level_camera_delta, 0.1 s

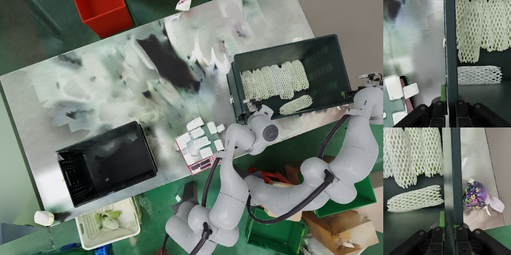R 897 1030 263, -1 94 35, 98 -6 19, 13. L 315 1038 145, -1 93 38, 98 -8 20, 12. Camera 1355, -1 100 6, 100 1 0

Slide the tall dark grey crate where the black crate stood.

R493517495501495506487 L510510454491497500488
